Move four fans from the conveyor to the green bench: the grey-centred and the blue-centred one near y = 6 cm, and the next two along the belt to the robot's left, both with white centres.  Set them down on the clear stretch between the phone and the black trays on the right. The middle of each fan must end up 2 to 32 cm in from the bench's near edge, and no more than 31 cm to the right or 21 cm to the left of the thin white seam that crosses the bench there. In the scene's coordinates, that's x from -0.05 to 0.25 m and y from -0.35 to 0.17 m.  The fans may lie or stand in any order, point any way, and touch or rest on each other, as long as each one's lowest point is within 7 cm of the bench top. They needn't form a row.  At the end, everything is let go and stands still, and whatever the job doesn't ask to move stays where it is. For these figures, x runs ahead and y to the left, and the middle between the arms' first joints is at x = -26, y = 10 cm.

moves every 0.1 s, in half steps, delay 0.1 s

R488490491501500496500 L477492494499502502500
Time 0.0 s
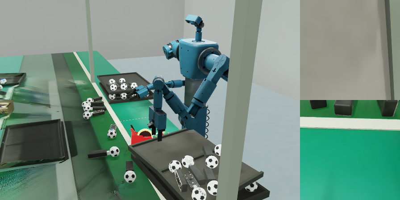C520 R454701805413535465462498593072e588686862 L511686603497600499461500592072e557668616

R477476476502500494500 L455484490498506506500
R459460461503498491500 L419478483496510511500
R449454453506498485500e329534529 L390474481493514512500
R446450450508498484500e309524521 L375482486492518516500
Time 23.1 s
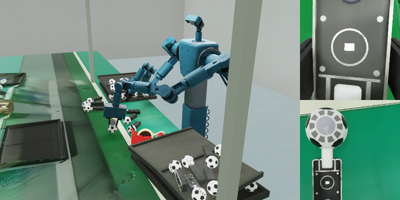C520 R453688766451587503483487598072e491674817 L438704682481596521598517513042e525633643

L498488499
L500502500
hold
hold
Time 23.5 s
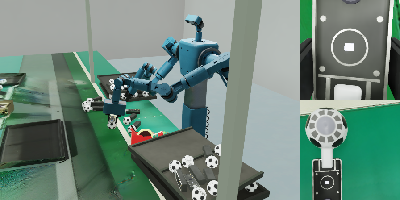C520 R453688766451587503483487598072e491674817 L438700681480596521598517513042e524631641

hold
hold
L502480501
L502460501
L524458522500498500490
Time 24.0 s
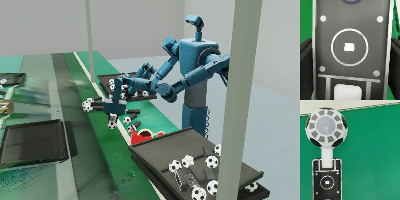C520 R453688766451587503483487598072e491674817 L438697682480596521598517513042e524631641

L547462541501498498490
L575480562502498494490
L592490575500494494490
L599502579501494492490
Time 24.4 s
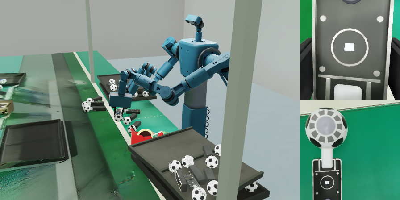C520 R453688766451587503483487598072e491674817 L450690692482596521598514517042e526636639

L598508581503496492490
L596518580503494492490e528568546
L596524580503494491490e532570557
L597532585503494491490
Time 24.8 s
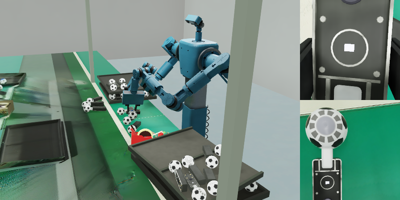C520 R453688766451587503483487598072e491674817 L471692708487597521597508523042e531648645

L595538582503496492490
L583550569502498494490
L570560558501498496490e549564546
L544558536e546556538
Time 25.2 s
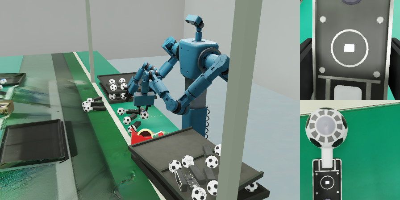C520 R453688766451587503483487598072e491674817 L489702723491597522596503526042e538660654

L523554519
L507542505
L504534501
L500518500501500498518e518518520
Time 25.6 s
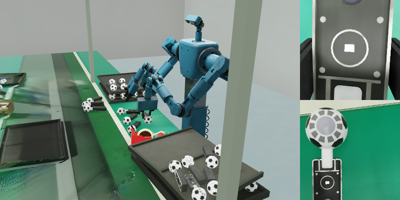C520 R453688766451587503483487598072e491674817 L493711727491597523596502527042e545668658

L500508500501500498518e517516523
L503502503500498500515
hold
hold
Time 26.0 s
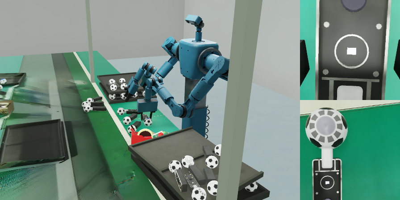C520 R453688766451587503483487598072e491674817 L493714727492597522596502527059e547670660

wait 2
L500482500
L500462500
L499438502
L498422499
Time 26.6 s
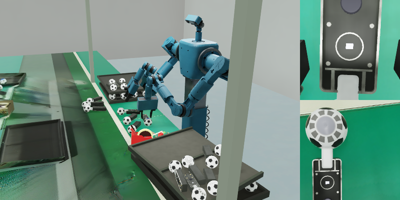C520 R453688766451587503483487598072e491674817 L494708727492597522596502527059e545668661

L497420486502500501507
L497424473502500501507
L496442471500500500509
L497458473499500502506
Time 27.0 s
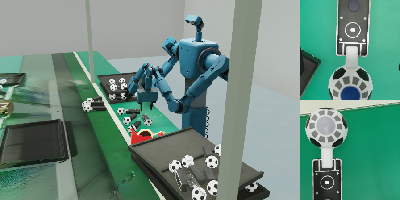C520 R453688766451587503483487598072e491674817 L493692723492597523596502527067e541663661

L499478485e487486478
L499494497e491490484
L497500497
hold
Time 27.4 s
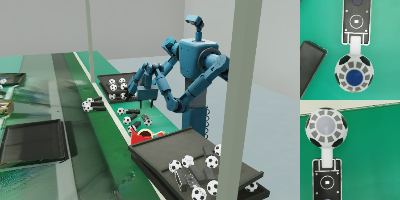C520 R453688766451587503483487598072e491674817 L493688721491597523596502527072e538660659

hold
hold
hold
hold
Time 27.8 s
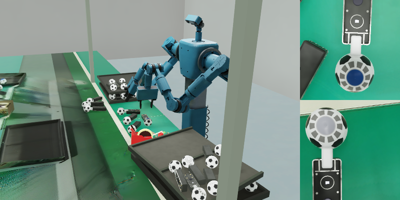C520 R453688766451587503483487598072e491674817 L493688721491597523596503527072e538660659

hold
hold
hold
hold
